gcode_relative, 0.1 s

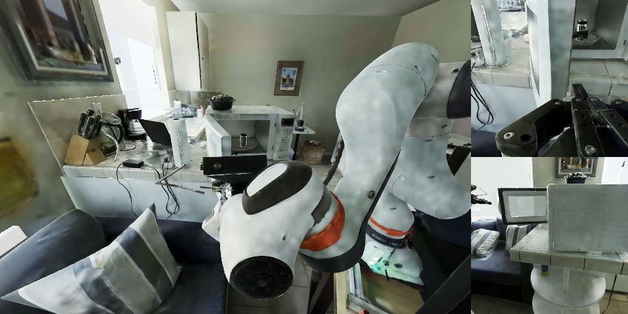R 494 297 509, 58 -79 -21, -80 -59 -1, 0. Camera 269 670 775, 46 -79 -41, -86 -51 1

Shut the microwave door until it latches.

G91 G1 X22.3 Y-8.7 Z0.6 A0.0 B0.0 C0.0 S0.3
